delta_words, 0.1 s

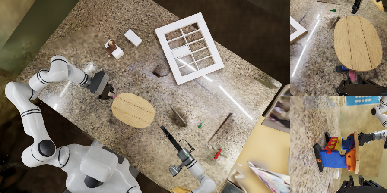R 94 1019 -44, -60 16 78, -12 -99 11, 19. L -164 1012 122, 45 87 -21, -42 0 -91, 23. Camera 1163, 1 99 11, 100 -1 0

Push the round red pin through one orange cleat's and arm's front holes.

R right 24 down 7 near 13 tipnear 4 ccw 1 tipright 4 open 1 L up 1 away 1 tipaway 0
